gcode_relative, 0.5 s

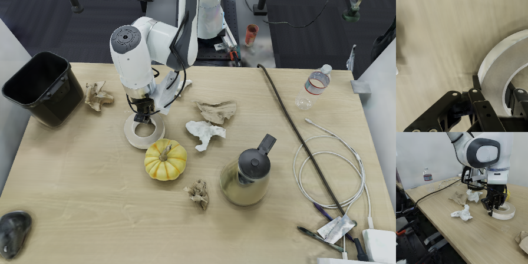R 493 -201 14, 0 0 -100, 97 -26 0, 30. Camera 928 -44 766, -45 1 -89, 0 100 1

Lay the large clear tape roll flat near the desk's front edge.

G91 G1 X-2.7 Y2.9 Z43.5 A0.1 B0.1 C0.1 S0.4
